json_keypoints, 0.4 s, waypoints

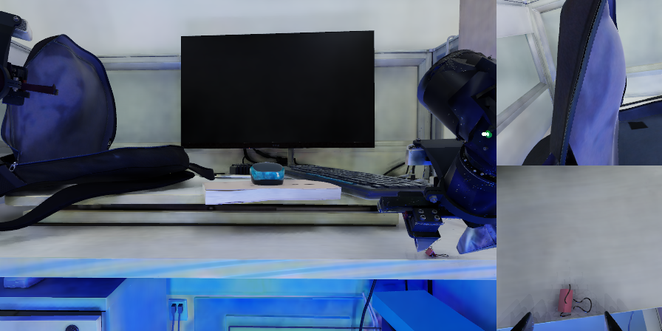R 340 -249 21, 69 -9 -72, -13 -99 0, 46. L 509 382 246, 97 23 8, 24 -96 -16, 5. Camera -35 -19 131, 100 1 -4, 0 -100 0
{"right": {"points": [257.3, -238.0, 107.0, 344.0, -216.1, 20.4, 335.6, -281.8, 20.7]}, "left": {"points": [392.9, 354.6, 236.5, 512.3, 370.1, 244.5, 506.3, 394.1, 248.4]}}

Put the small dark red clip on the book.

{"right": {"points": [271.8, -238.6, 96.2, 359.5, -215.7, 10.9, 351.8, -281.3, 11.0]}, "left": {"points": [392.9, 354.7, 236.5, 511.6, 372.7, 244.9, 506.8, 391.8, 248.1]}}
